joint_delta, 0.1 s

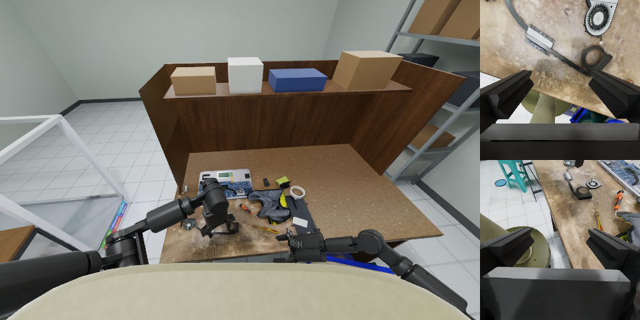R joints -90 51 62 -106 70 56 -57, 369 -152 82, 18 69 -70, 97 -25 0, 78. L joints -118 -105 153 -72 -19 98 -94, 451 95 70, 0 -1 -100, 49 -87 0, 78. Torso joints 247. Base. Camera 117 0 833, 73 0 -68, 0 -100 0

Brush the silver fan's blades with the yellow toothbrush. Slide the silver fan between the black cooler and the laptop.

B510501498
